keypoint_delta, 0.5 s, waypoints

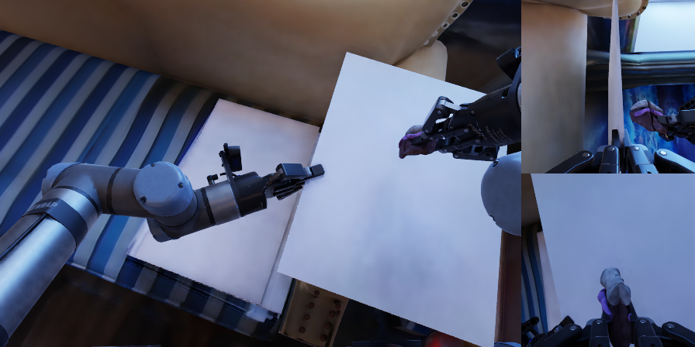R 285 489 282, -37 91 20, 80 42 -43, 20. L 115 582 272, 94 -1 33, 0 -100 -3, 6. Camera 875, 1 91 42, 100 -1 0

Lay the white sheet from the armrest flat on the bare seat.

R500500500516508492484491509 L295514540498506503498494502
